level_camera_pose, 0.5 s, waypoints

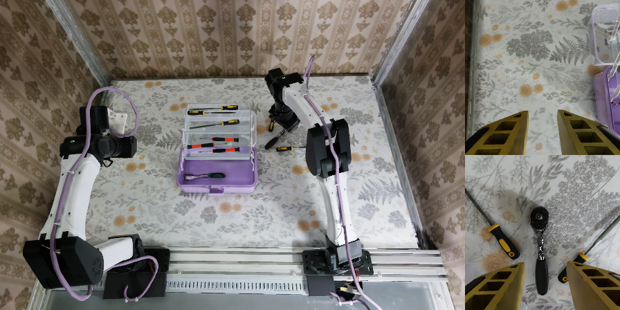R 145 881 607, 12 99 12, 70 0 -71, 40. L -359 748 459, -1 84 54, 100 5 -5, 25. Camera 954, -4 87 49, 100 5 0
R536720402512599512570500429040 L410687365499584554600505495025

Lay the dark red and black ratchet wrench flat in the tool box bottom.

R535731402512599511571499429033 L411686364501583556600501497026
